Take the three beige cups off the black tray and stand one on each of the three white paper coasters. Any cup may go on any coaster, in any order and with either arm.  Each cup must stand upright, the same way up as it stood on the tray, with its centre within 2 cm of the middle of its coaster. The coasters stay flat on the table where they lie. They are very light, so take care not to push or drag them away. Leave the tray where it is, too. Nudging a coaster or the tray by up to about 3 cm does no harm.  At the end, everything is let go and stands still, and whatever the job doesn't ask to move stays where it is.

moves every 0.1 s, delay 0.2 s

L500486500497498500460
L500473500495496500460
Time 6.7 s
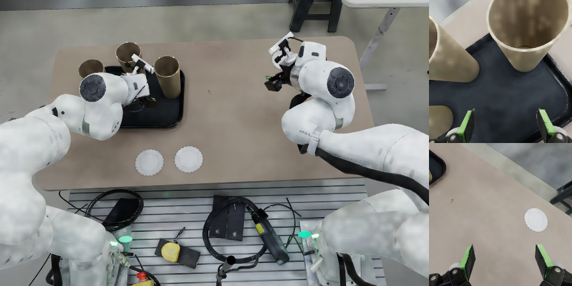C566 R547740421474573563578478558087e606660281 L436768417516586548584513448087e394657292

L500451499492493500460
L500443498489491499469
L495446507489491499479
L491454516490492500489
L482480533490491500500
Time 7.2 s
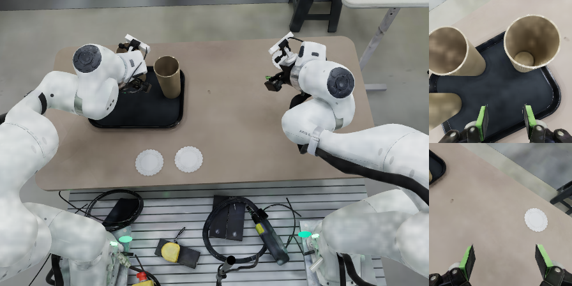C566 R547740421474573563578478558087e606660281 L436748417513591538590506457050e392657286

L477495546489491499500
L473507555488491499500
L474506554488492499500
L478503546490493499500
L480503541492493499500
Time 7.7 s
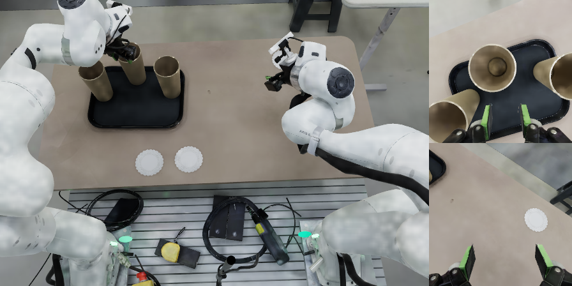C566 R547740421474573563578478558087e606660281 L423742436509597522596497473043e396658305

L486503528495496500500
L491501521
L497499509
L498499502
hold
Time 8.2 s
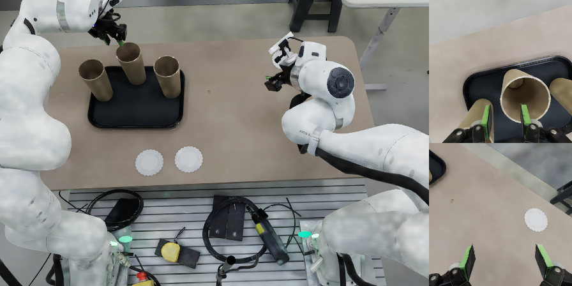C566 R547740421474573563578478558087e606660281 L415744453508599513598494481043e398663326

hold
L500511498
L500523497
L499533499
L500533500
L500525501500500499460
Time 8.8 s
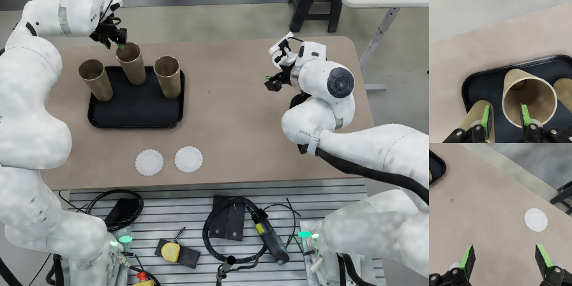C566 R547740421474573563578478558087e606660281 L414752452508599512598494481043e398663327

L500518501500500499460
L500507501501500500460
L500502501501500500470
L500499500500500500480
L500499500500500500490
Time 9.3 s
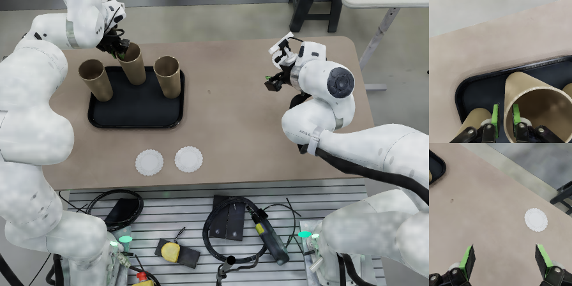C566 R547740421474573563578478558087e606660281 L414761452509599512598494481016e398664329

hold
hold
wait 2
L500486500
L500472499
L501460488499502500496
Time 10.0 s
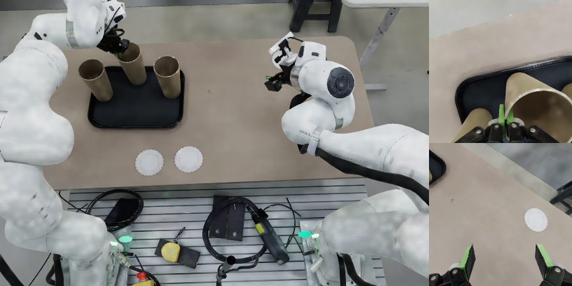C566 R547740421474573563578478558087e606660281 L414760452509599513598494481004e398664328

L503460478499504501496
L508478458500507500496
L511495443500508500496
L511506434500508500496
L511503438501508500496
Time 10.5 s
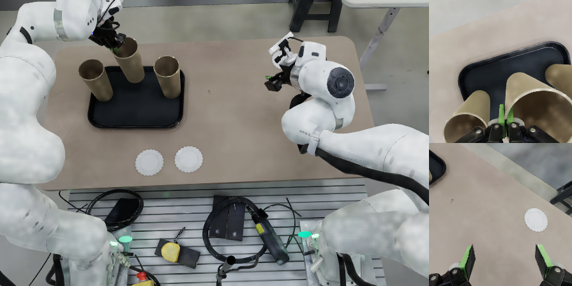C566 R547740421474573563578478558087e606660281 L418744436510599511596494471004e396659312

L511502438501508500496
L510503437501508500496
L511503437501508500496
L512502437500508500496
L512505437500509500496
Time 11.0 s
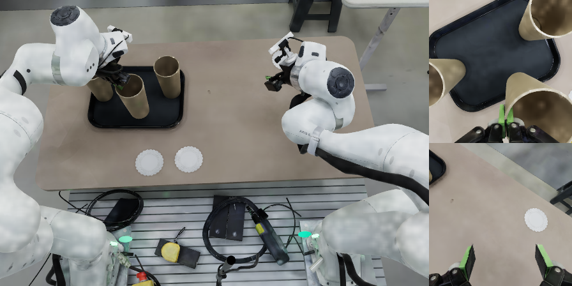C566 R547740421474573563578478558087e606660281 L424745407511599510591494458004e391658285

L511507438500509499496
L509512447500506499496
L508514456500504500496
L506516474
L504517485
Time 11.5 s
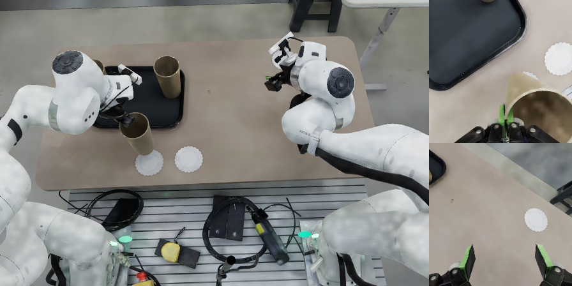C566 R547740421474573563578478558087e606660281 L430749376512599508584494446004e383666259

L501510497
L502504499
L502498500
hold
hold
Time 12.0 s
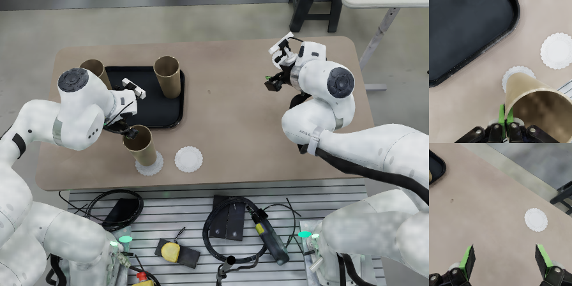C566 R547740421474573563578478558087e606660281 L431754371512599508583494445004e381669255

hold
L501508497
L501516495
L501519496
L501515498
L501507500500500499533
L501503501500500499533
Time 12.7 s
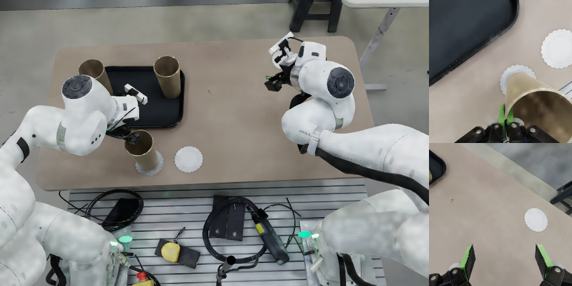C566 R547740421474573563578478558087e606660281 L432759369512599508583494445004e381669255

L500501501500500500531
L500501501500501500521
L500501501500501500511
hold
hold
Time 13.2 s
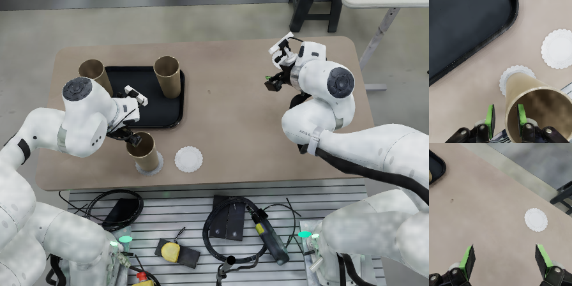C566 R547740421474573563578478558087e606660281 L432760369513599508583494445036e381669255

hold
hold
hold
R487501504498500500460 L500487500
R474501507496501501460 L500473500
R455501514494502502460 L498456502501500500500
